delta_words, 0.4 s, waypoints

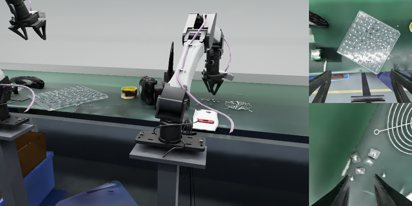R 276 284 1028, 8 99 8, 24 5 -97, 34. L -524 37 1013, 13 89 44, 97 -2 -26, 90. Camera 337, 0 32 95, 100 0 0

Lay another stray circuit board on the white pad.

R left 7 down 9 away 3 ccw 1 open 1
